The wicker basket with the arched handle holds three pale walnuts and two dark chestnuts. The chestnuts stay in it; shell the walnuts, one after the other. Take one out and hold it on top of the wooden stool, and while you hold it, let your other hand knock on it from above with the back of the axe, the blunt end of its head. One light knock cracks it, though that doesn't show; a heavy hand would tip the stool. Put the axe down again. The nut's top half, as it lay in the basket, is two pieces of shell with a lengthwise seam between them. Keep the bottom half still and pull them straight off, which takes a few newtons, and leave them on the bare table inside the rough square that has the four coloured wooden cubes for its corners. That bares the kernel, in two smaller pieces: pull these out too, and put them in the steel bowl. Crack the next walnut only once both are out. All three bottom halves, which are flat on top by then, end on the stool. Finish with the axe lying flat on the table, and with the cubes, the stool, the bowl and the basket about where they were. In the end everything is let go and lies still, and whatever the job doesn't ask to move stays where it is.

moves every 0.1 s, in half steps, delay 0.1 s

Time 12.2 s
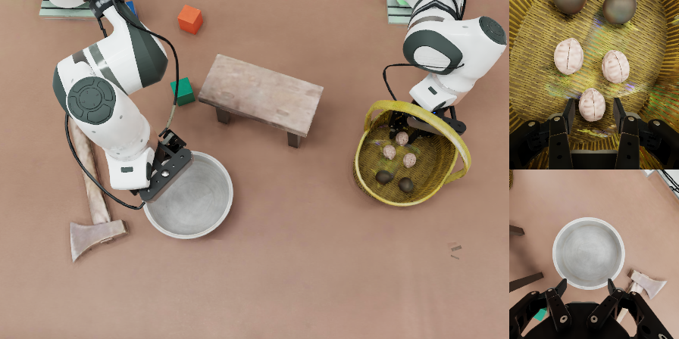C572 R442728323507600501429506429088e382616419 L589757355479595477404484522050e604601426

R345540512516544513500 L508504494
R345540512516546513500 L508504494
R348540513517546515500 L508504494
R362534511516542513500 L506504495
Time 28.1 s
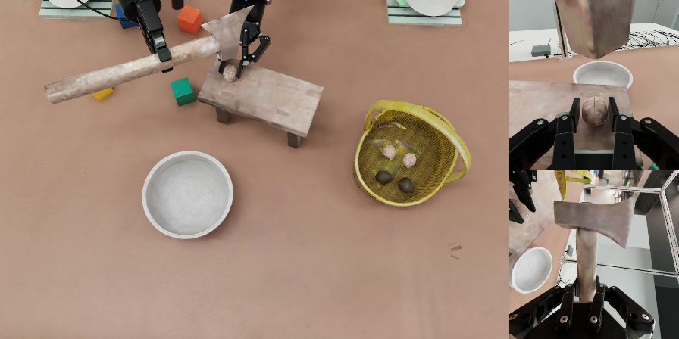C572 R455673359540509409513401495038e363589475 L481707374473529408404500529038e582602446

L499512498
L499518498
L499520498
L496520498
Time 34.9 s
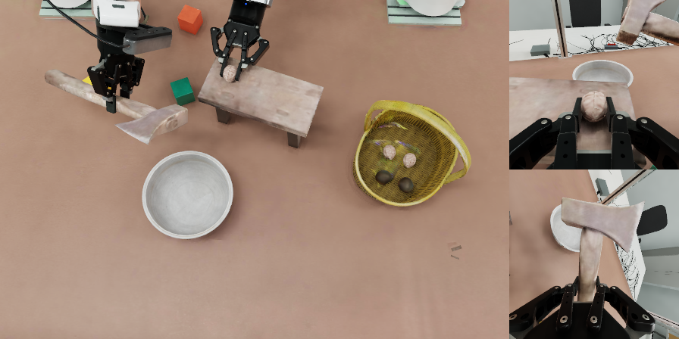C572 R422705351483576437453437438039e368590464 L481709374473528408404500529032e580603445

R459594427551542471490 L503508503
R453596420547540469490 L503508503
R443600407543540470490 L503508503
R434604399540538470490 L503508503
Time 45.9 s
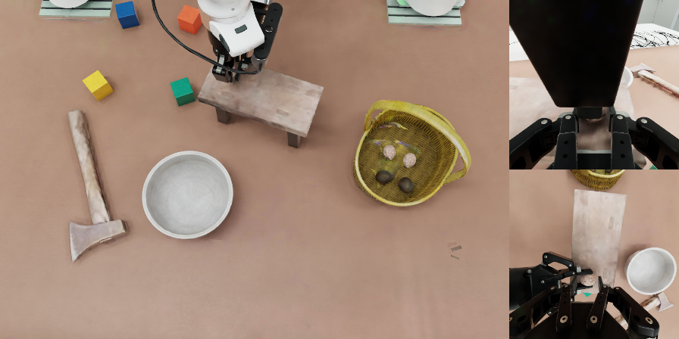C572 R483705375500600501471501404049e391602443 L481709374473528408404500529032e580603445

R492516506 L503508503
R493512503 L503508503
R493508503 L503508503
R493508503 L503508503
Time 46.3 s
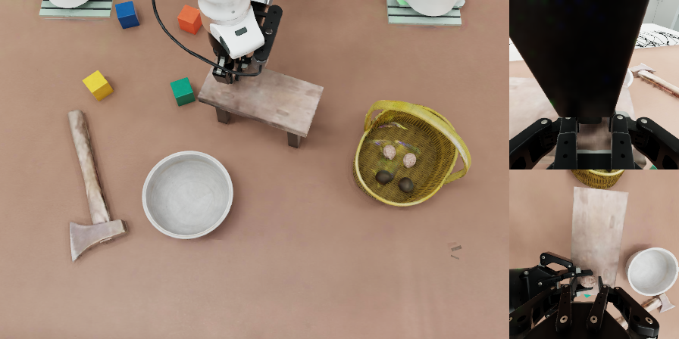C572 R483707376499600501471501404049e391602442 L481709374473528408404500529032e580603445

R493508503 L503508503
R493508503 L503508503
R493506503 L503508503
R493502503 L503508503
R493498503 L503508503
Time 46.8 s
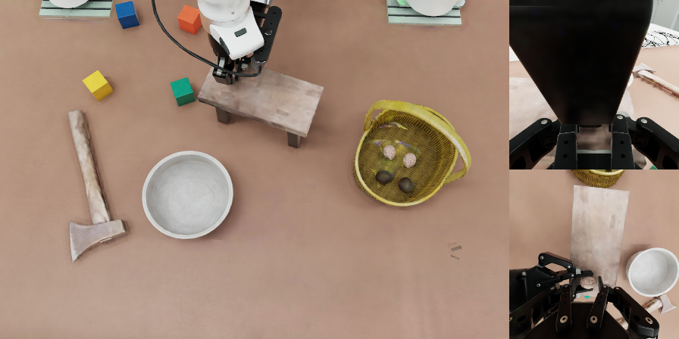C572 R483708376500600501471501404049e391602442 L481709374473528408404500529032e580603445

R494494502 L503508503
R494492502 L503508503
R496492501 L503508503
R496494501 L503508503
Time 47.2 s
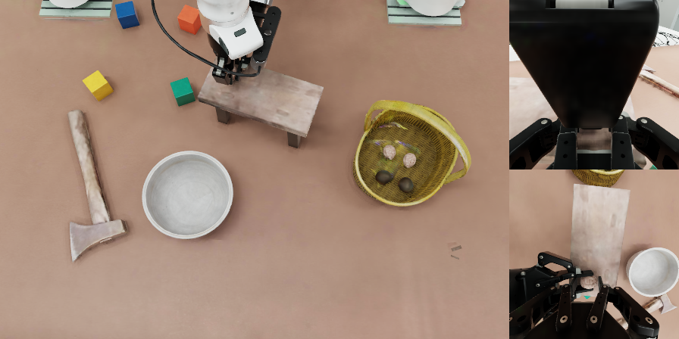C572 R482708376500600501471501404049e391602442 L481709374473528408404500529032e580603445

R496498501 L503508503
L503508503
L503508503
L503508503
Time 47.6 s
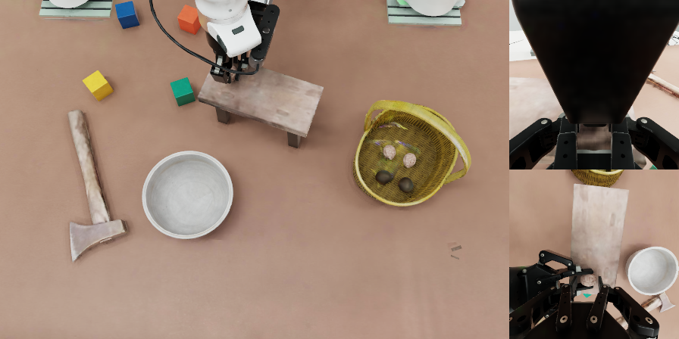C572 R482707376500600500471500404049e390601443 L481709374473528408404500529032e580603445

L503508503
L503508503
L503508503
L503508503
L503508503
L503508503
L503508503
L503508503
R503500500500500500460 L503508503
R503500500500500500460 L503508503
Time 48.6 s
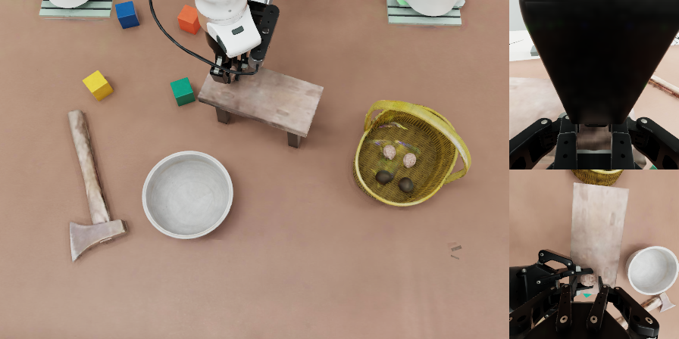C572 R481708376500600500471500404048e390601443 L481709374473528408404500529032e580603445

R503500500500500500460 L503508503
R504500502502500499466 L503508503
R504500502502500499466 L503508503
R504500502502500499466 L503508503
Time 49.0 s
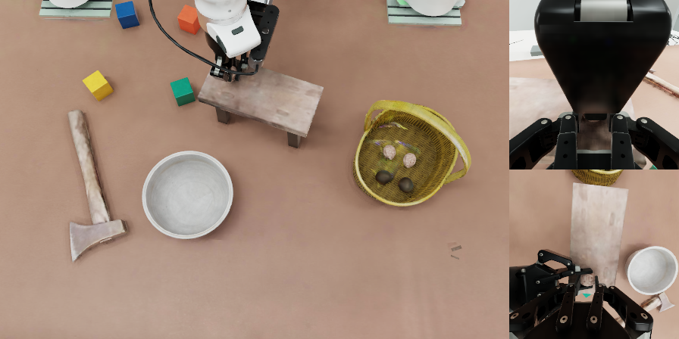C572 R481707376500600500471500404035e390601443 L481709374473528408404500529032e580603445

R504500502 L503508503
R504500502 L503508503
R504500502 L503508503
R504500502 L503508503
R504500502 L503508503
R504500502 L503508503
R504500502 L503508503
R504500502 L503508503
R504500502 L503508503
R504500502 L503508503
R504500502 L503508503
R504500502 L503508503
R504498502 L503508503
R504496502 L503508503
R504486502 L503508503
R504474502 L503508503
R503458500 L503508503
R502440499500496500490 L503508503
R491438492498486501490 L503508503
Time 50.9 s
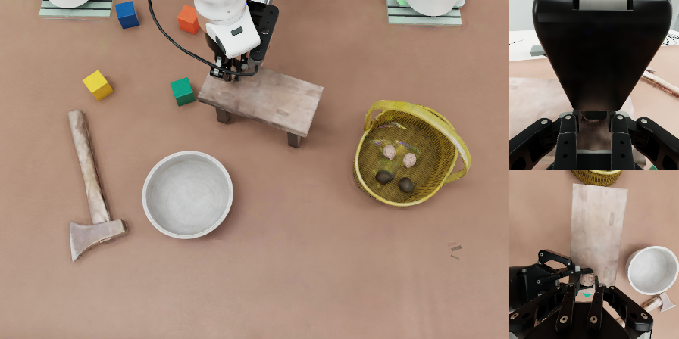C572 R481707376500600501471501404035e390601443 L481709374473528408404500529032e580603445

R482442484494474502490 L503508503
R455476480494466502490 L503508503
R424512479495460504490 L503508503
R389550497499470496490 L503508503
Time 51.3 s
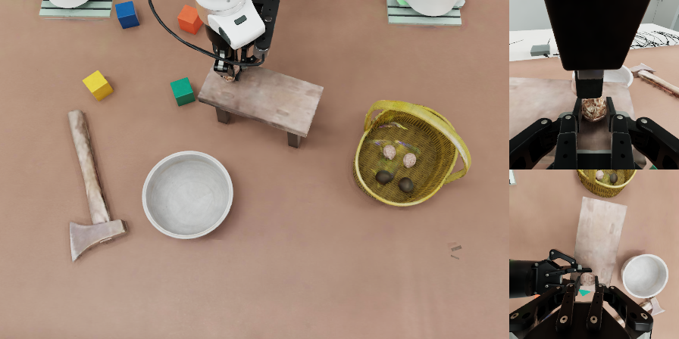C572 R482701374502600499483500401035e389600445 L481709374473528408404500529032e580603445

R366574516501482489490 L503508503
R344588549503502482490 L503508503
R321596581506514482490 L503508503
R299620617509522492490 L503508503
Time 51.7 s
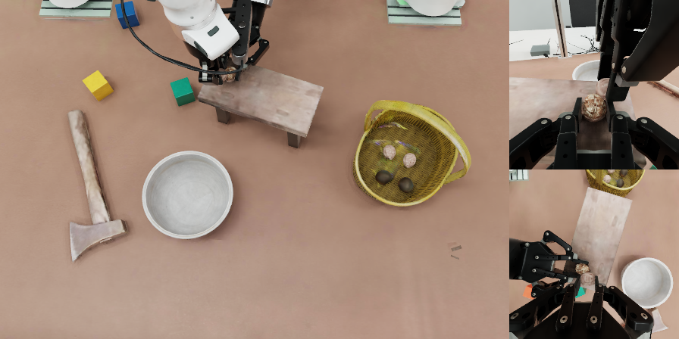C572 R474707373514599501490503401035e383597448 L481709374472528408404500529032e580603445

R296630639508524501490 L503508503
R500500500500500500490 L503508503
R500500500 L504508502
R498496491 L504508502
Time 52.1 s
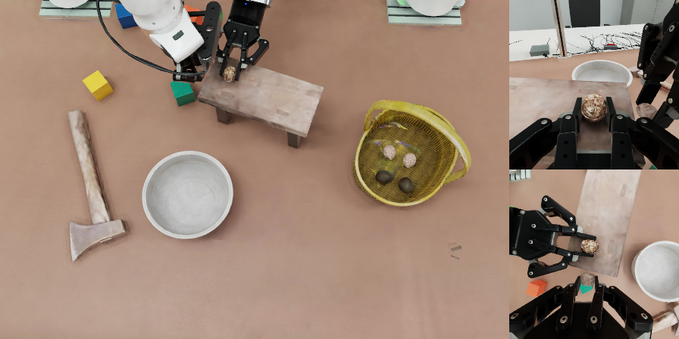C572 R464714380519598504485507401035e378594453 L481709374472528408404500529032e580603445

R492502493 L504508502
R489502493 L504508502
R492502496e499500498 L504508502
R496500498500500500490e500500500 L504508502
R500500500e500500500 L504508502
Re500500500 L504508502
L504508502
L504508502
L504508502
L504508502
L504508502
L504508502
L504508502
L504508502
R491500502 L504508502
R484500505 L504508502
R464502513 L504508502
R445504521 L504508502
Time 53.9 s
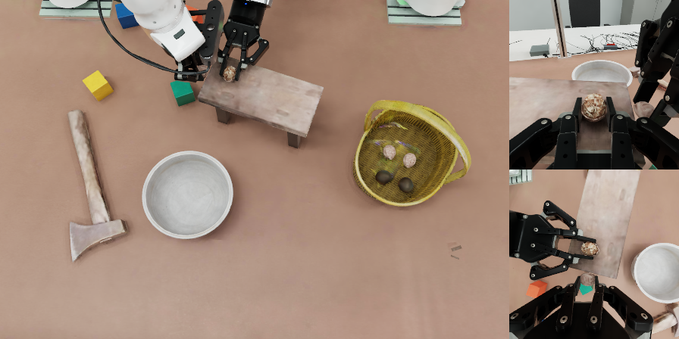C572 R465713380519598504485507401035e378594454 L481709374472528408404500529032e580603445

R416514542498504504490 L504508502
R393522558498508507490 L504508502
R375536584496514511490 L504508502
R364550602496518514490 L504508502
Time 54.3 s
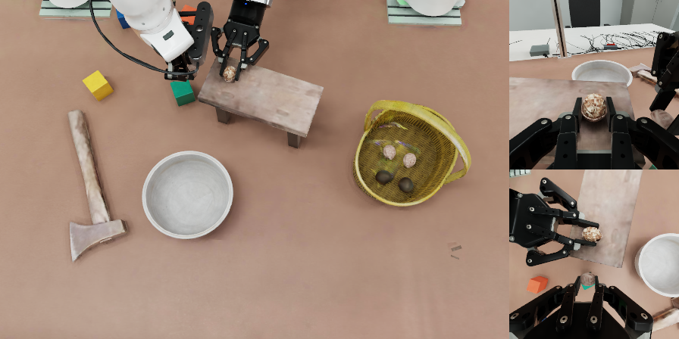C572 R457717384518598505484508402035e376592457 L481709374472528408404500529032e580603445

R360562616495522517490 L504508502
R358570623494526518490 L504508502
R363574624494526521490 L504508502
R369576621494526521490 L504508502
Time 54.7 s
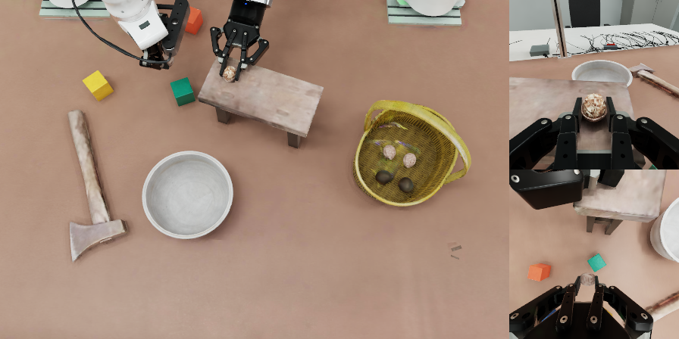C572 R440728398511599505475507404035e372590466 L481709374472528408404500529032e580603445

R385580603492522519490 L504508502
R397584583491518518490 L504508502
R423588555492514512490 L504508502
R444594535493510511490 L504508502
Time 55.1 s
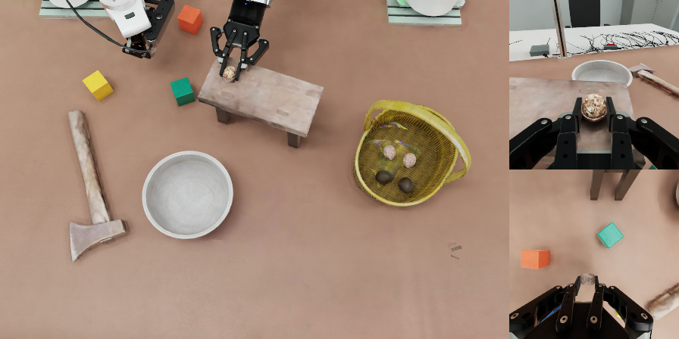C572 R426741413504600502465504406035e371589470 L481709374472528408404500529032e580603445

R465592518497506505490 L504508502
R483592511 L504508502
R495578509 L504508502
R498562507 L504508502
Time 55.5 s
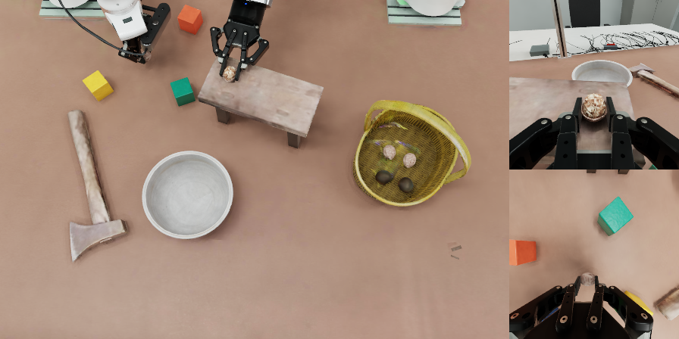C572 R420752416501600499463499407035e375591461 L481709374472528408404500529032e580603445

R500540503 L504508502
R502524499 L504508502
R503510500 L504508502
R505504503 L504508502
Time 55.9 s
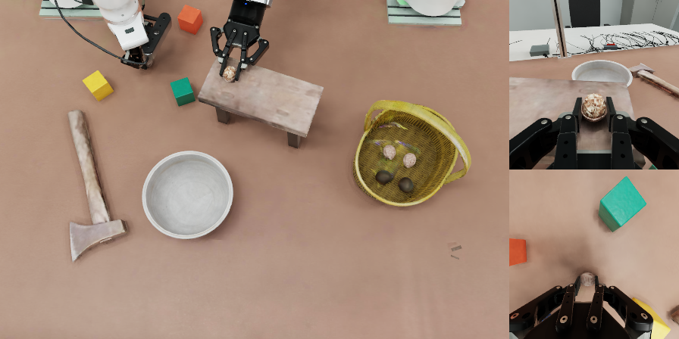C572 R420759416501600501462501407035e377594451 L481709374472528408404500529032e580603445

R504500505 L504508502
R502500506 L504508502
R499500506 L504508502
R499500506 L504508502
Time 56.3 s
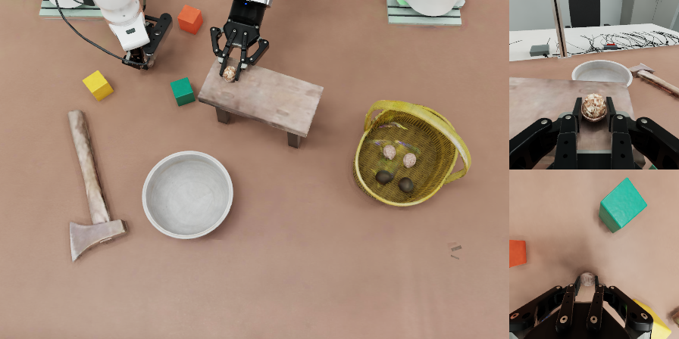C572 R420759416501600501462501407035e378595450 L481709374472528408404500529032e580603445

R498500504 L504508502
L504508502
L504508502
L504508502
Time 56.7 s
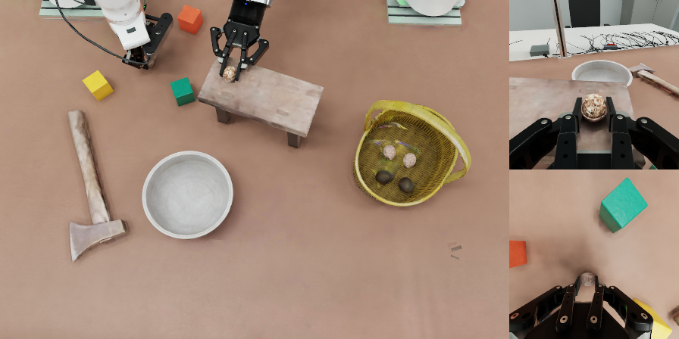C572 R420759416501600500462501408035e378595450 L481709374472528408404500529032e580603445

L504508502
R498500501500500500515 L504508502
R498500501500500500515 L504508502
R498500501500500500515 L504508502
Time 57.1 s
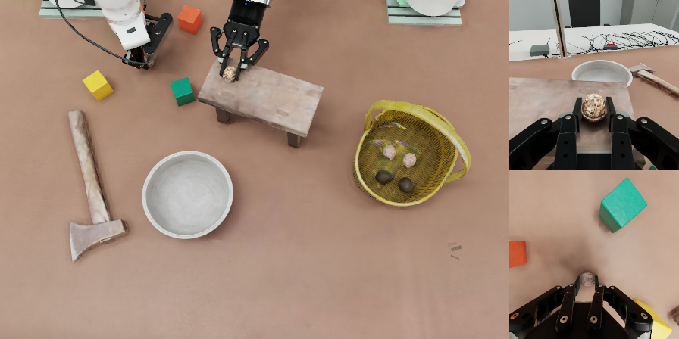C572 R420759416501600500461500408038e378595450 L481709374472528408404500529032e580603445

R498500501500500500508 L504508502
L504508502
L504508502
L504508502
L504508502
L504508502
L504508502
L504508502
L504508502
L504508502
R500490500 L504508502
R500478500 L504508502
R505452493 L504508502
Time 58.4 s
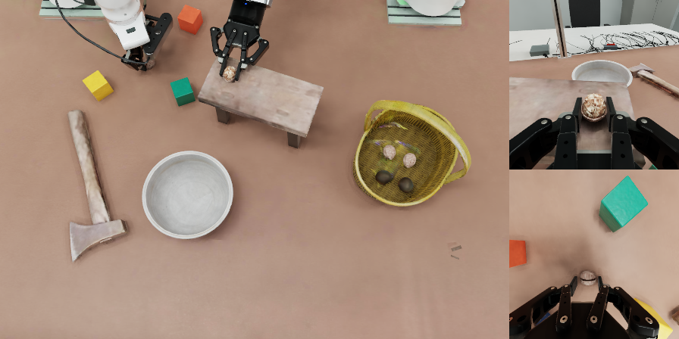C572 R420759417501600500461501408049e377594451 L481709374472528408404500529032e580603445

R510424484 L504508502
R517390463498494504500 L504508502
R527364445497492505500 L504508502
R549346424495492504500 L504508502
